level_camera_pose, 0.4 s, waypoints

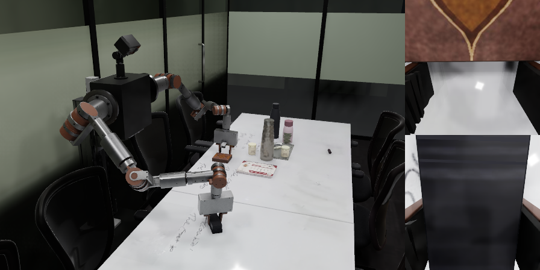R 52 915 1407, -4 98 21, 98 -1 20, 44. L 145 916 2190, -3 100 1, -94 -3 35, 58. Camera 943, 0 34 94, 100 0 0
R513729602496598521598499520044 L536729798497600501406497535058

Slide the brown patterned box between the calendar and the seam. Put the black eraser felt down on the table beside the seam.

R513729602496598521598499521000 L529729778496600503400496508058
